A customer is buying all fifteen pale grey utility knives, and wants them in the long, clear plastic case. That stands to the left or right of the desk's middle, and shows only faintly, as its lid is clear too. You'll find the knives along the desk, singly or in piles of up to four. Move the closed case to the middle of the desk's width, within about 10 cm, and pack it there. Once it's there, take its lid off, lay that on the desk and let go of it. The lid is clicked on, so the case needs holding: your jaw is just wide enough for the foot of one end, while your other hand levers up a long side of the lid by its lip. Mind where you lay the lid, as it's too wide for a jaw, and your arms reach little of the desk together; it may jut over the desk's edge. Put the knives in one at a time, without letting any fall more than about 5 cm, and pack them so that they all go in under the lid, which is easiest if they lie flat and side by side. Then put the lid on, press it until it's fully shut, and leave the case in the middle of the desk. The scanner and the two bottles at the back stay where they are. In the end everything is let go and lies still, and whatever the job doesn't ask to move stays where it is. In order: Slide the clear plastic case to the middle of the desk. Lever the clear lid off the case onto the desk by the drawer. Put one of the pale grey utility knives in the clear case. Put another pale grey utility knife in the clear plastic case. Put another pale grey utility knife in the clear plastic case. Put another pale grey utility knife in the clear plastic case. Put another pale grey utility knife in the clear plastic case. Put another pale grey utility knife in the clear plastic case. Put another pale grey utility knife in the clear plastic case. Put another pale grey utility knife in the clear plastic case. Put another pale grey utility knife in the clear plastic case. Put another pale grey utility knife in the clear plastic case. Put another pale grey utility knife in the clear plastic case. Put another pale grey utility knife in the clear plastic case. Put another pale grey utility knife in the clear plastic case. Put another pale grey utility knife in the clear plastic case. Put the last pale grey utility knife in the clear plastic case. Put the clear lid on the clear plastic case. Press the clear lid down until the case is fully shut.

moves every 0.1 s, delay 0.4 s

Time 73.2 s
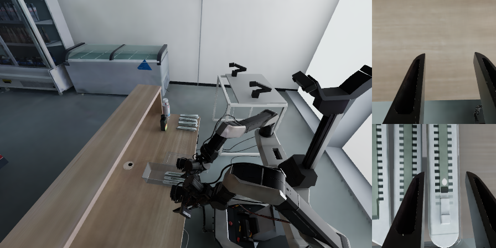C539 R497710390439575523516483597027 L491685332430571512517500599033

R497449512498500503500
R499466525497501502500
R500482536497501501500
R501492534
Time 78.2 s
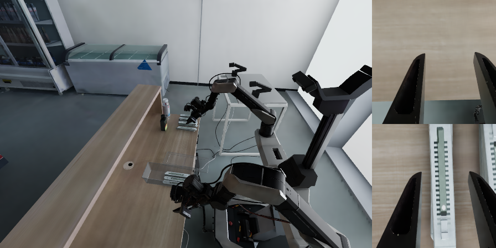C539 R505699498435575511517500598031 L491685332430571512517500599033

R504517499500500499469
R502508499500500499469
R502503500500500499479
R502503499500500499479
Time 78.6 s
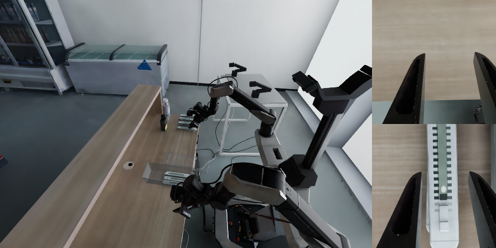C539 R510709497435576510516501599031 L491685332430571512517500599033

R502503499500500499479
R501486496
R500470492
R497463475
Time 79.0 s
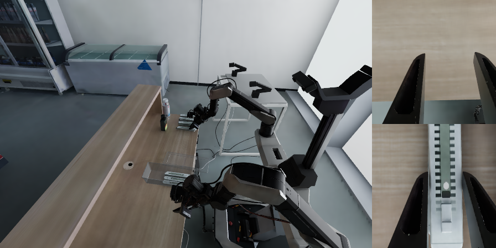C539 R510713497435576510516501599022 L491685332430571512517500599033

R488459460
R486465453500498503490
R489471456500498502490
R492477464
R492482463499498502490
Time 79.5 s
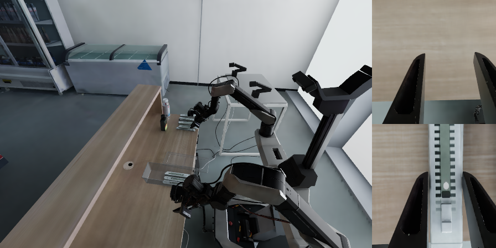C539 R512706493438578511518500598022 L491685332430571512517500599033

R492485460
R494488461499499501490
R494491459498499501490
R493493459
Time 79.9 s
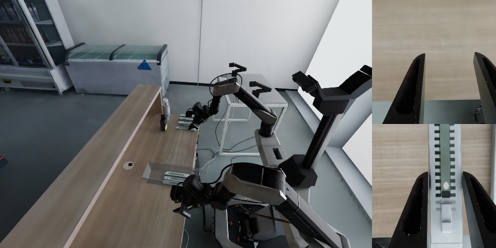C539 R508698478437577510517500599022 L491685332430571512517500599033

R493494460498498501490
R492494459497498501490
R492494459
R493495460498499501490
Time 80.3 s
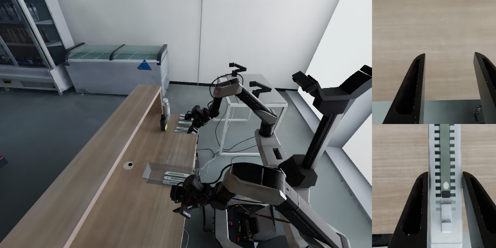C539 R507696465437577509517502599022 L491685332430571512517500599033

R493496458
R493497458498499501490
R494498459
R494498459497499500490
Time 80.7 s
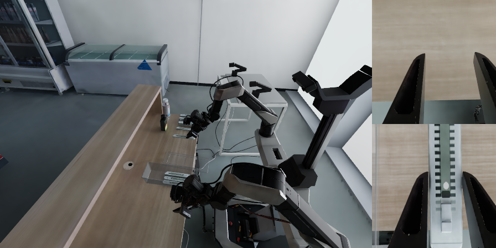C539 R505695453437577507517505598022 L491685332430571512517500599033

R494498459497499500490
R493497460
R495498459498499501490
R495498458
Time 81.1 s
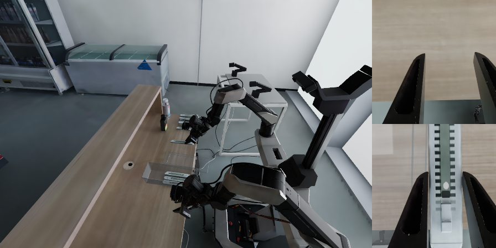C539 R503693439437577505517507598022 L491685332430571512517500599033

R495498460498499500490
R494498459497498500490
R494498459497499501490
R495499460
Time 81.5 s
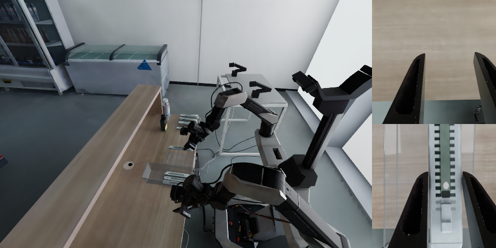C539 R501693425437577503517510598022 L491685332430571512517500599033

R496499458498499501490
R496499457
R495499460498499500490
R496500460497499500490
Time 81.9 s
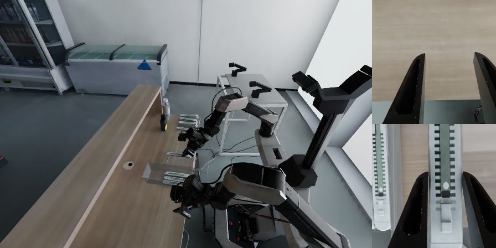C539 R498693409437578501517513598022 L491685332430571512517500599033

R496500463
R497501467
R498501473498499501490
R498504479
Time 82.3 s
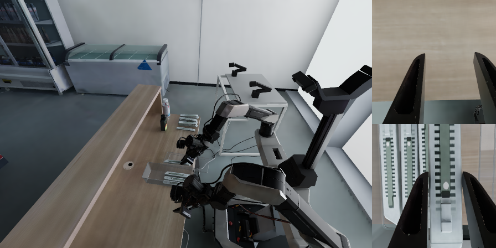C539 R496692395437578499517515597022 L491685332430571512517500599033

R499506484
R499506486
R500505488
R499504489
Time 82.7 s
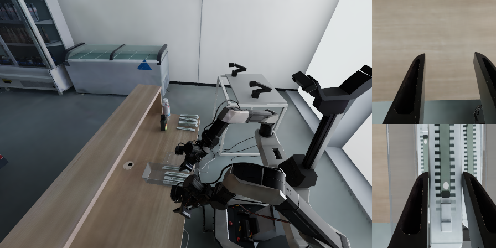C539 R495692385437577497516517597022 L491685332430571512517500599033

R499503489
R500503489
R500503490
R500502492
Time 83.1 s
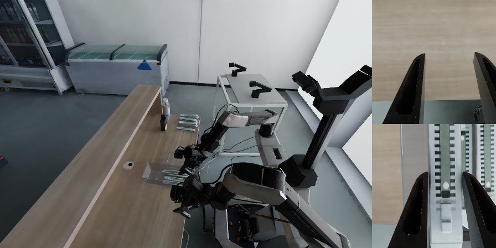C539 R494695381437577497516517597022 L491685332430571512517500599033

R500500495
R501499497
R501497497
R501497497
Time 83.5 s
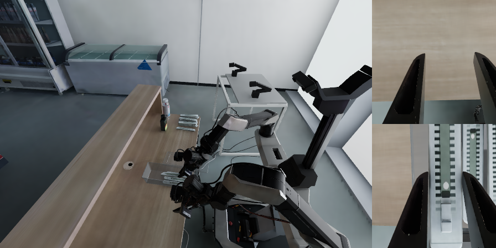C539 R494696379437578497516517597022 L491685332430571512517500599033

R500497497
R500498498
R500498499
hold
hold
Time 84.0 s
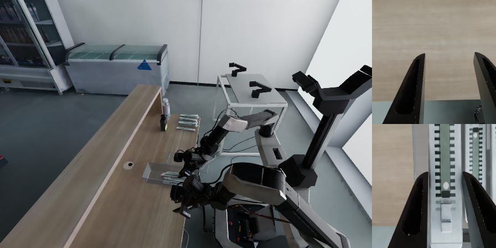C539 R494697378437577497516517597022 L491685332430571512517500599033

hold
R501509499
R502518499500499499490
R503528499
R504537501
R503535502
R502529502
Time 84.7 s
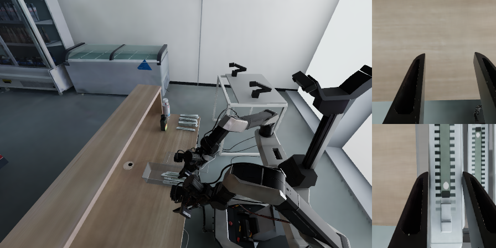C539 R494697377436577496516518597022 L491685332430571512517500599033

R501517502500500499514
R498506501500500500505
R498501502
R498499501
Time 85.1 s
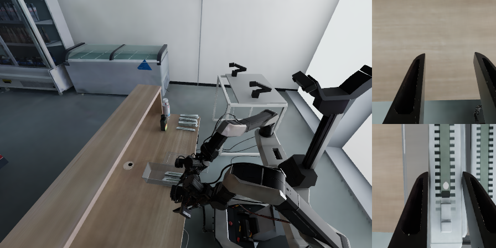C539 R495708377437578496516518597022 L491685332430571512517500599033

R498500502
R498500502
hold
R499482501
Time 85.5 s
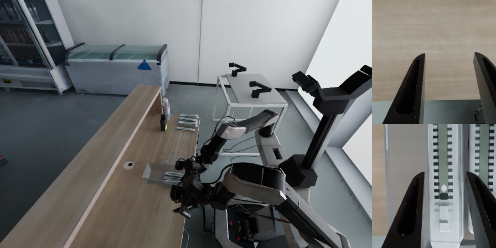C539 R496711376438578496516517597027 L491685332430571512517500599033

R499464501
R498451507
R498447513
R500465526500500501500
R500481536
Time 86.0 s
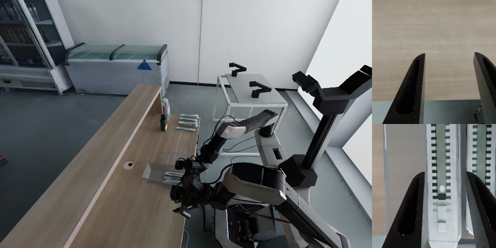C539 R496711377438578497516517597027 L491685332430571512517500599033

R502492537502501500500
R504497538
R504497537
R503495539501501501500
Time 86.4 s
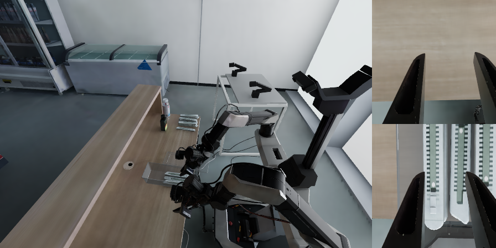C539 R496695383437578496515517597026 L491685332430571512517500599033

R502494541502502501500
R504495540
R504496539501501500500
R504497541502501500500
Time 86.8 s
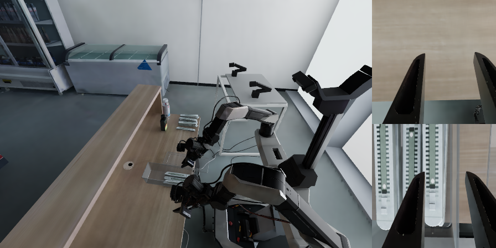C539 R498696397438579498515514598026 L491685332430571512517500599033

R503497541
R504497540502501500500
R504497540502501500504
R504497540
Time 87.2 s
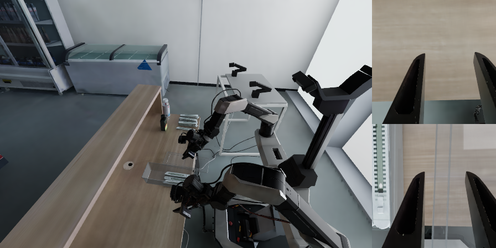C539 R499695409438578499515513598026 L491685332430571512517500599033

R504498540501501501500
R504498541502501501500
R505498541
R504498540502502500500
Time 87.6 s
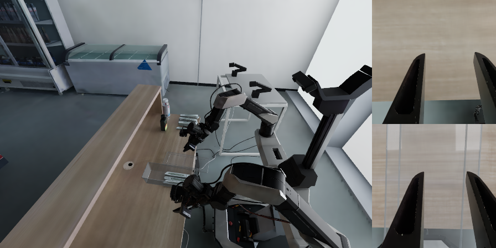C539 R500695424438578501515510598027 L491685332430571512517500599033

R504498541
R504498540501501500500
R505499540502501500500
R504499541
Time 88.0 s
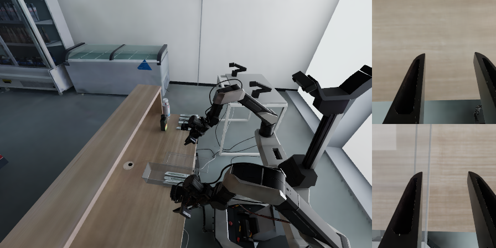C539 R502695440438578503514508599030 L491685332430571512517500599033

R504499540
R505499541502501500500
R505499542
R505499541502501500500
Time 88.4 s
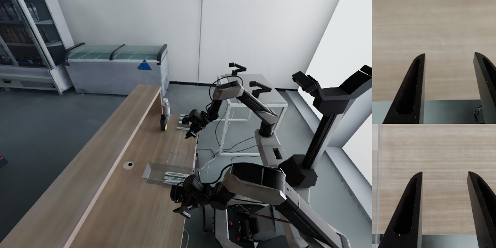C539 R503695453438578505515506599030 L491685332430571512517500599033

R505499540
R504499540501502500505
R504501540502502500505
R504502538
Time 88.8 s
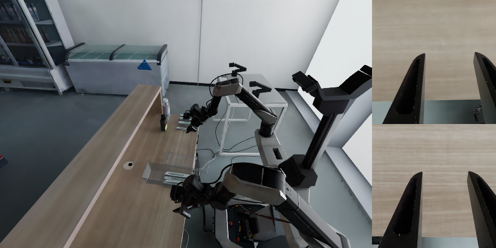C539 R505695469438578506514503599030 L491685332430571512517500599033

R503502525
R503507519
R503509516
R503511516
